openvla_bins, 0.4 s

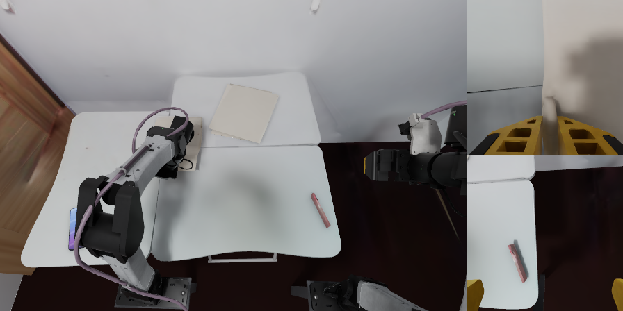R 364 22 547, 3 -1 100, 100 1 -3, 94. L -235 48 805, -43 33 84, 6 -92 39, 9. Camera 802, -1 -47 -88

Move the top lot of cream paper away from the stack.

128 128 128 128 128 128 255 84 140 123 119 124 122 0
